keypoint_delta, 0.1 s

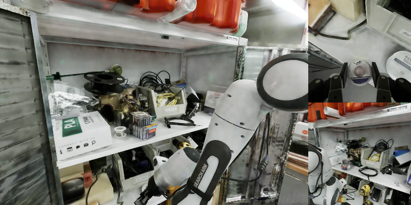R -55 540 533, -55 79 28, 46 0 89, 44. Camera 275, 0 22 98, 100 -1 0

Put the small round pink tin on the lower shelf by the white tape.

R470525515505489540468489469
